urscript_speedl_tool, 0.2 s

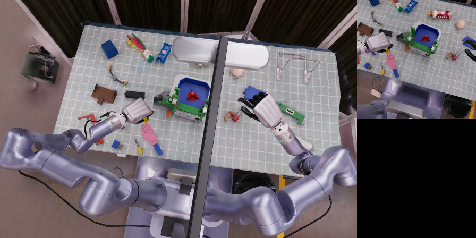R 224 831 300, -84 50 22, -43 -85 30, 39, tips -30 92 116, -48 123 138, -41 79 80, -55 82 68, -71 77 58. L -146 1039 311, 22 96 -15, 81 -10 57, 15, tips 8 102 115, 30 113 145, 33 77 94, 46 80 80, 63 78 73. Camera 1177, 0 96 28, 100 0 0

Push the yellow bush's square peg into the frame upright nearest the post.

speedl(in_tool([0.032, 0.095, 0.106, -0.05, 0.26, -0.36]), a=5) # right
rq_move(140) # right
set_thumb([0.000, 0.000, 0.000]) # right
set_index([0.000, 0.000, 0.000]) # right
set_middle([0.000, 0.000, 0.000]) # right
set_ring([0.000, 0.000, 0.000]) # right
set_little([0.000, 0.000, 0.000]) # right
speedl(in_tool([-0.044, 0.073, -0.056, -0.10, -0.37, 0.20]), a=5) # left
rq_move(255) # left
set_thumb([0.000, 0.000, 0.000]) # left
set_index([0.000, 0.000, 0.000]) # left
set_middle([0.000, 0.000, 0.000]) # left
set_ring([0.000, 0.000, 0.000]) # left
set_little([0.000, 0.000, 0.000]) # left
